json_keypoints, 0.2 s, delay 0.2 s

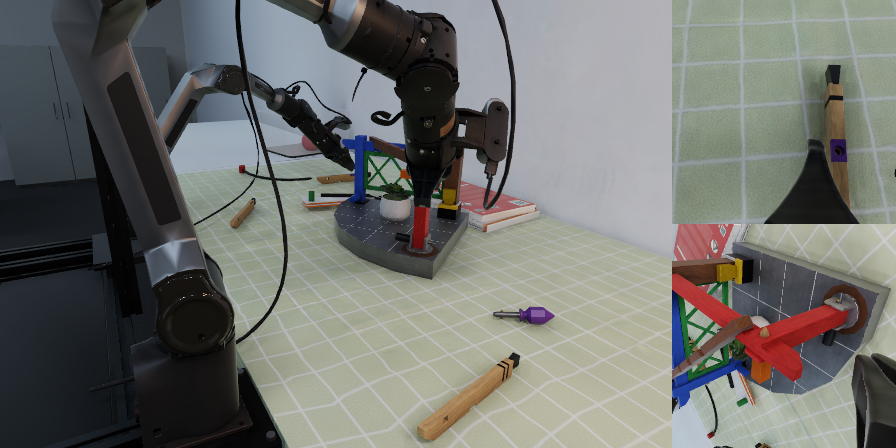R 342 -200 181, 48 52 -71, -49 -51 -71, 0. L 568 459 52, 70 -6 -71, -8 -100 0, 40. Camera -46 -676 337, 42 84 -34, 89 -45 0
{"right": {"points": [284.2, -262.1, 265.8, 346.8, -194.8, 188.1, 337.0, -205.0, 173.9]}, "left": {"points": [483.7, 466.1, 137.8, 565.5, 429.6, 52.4, 570.3, 489.3, 52.6]}}

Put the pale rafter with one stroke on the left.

{"right": {"points": [284.2, -262.0, 265.9, 347.0, -194.6, 188.4, 337.2, -204.8, 174.2]}, "left": {"points": [495.2, 466.0, 126.8, 578.5, 437.7, 42.3, 582.0, 480.7, 42.4]}}
